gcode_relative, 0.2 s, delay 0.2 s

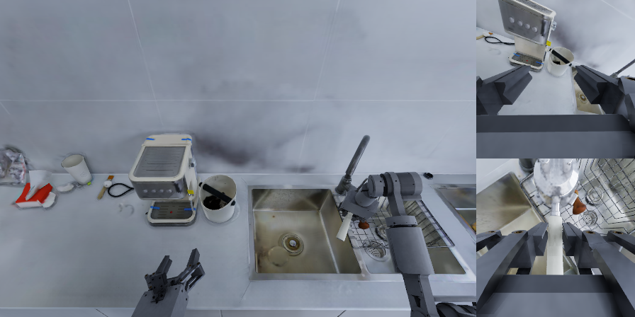R 602 -433 229, 34 -23 -91, -57 -82 0, 21. L 363 146 408, 91 -6 -40, 8 -95 31, 66. Base. Camera 105 2 992, 73 0 -68, 0 -100 0

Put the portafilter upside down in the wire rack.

T1 G91 G1 X-0.2 Y-36.3 Z-1.5 A0.3 B-0.4 C-3.6 S0.0
M100 (base) 0.0 0.1 -0.3
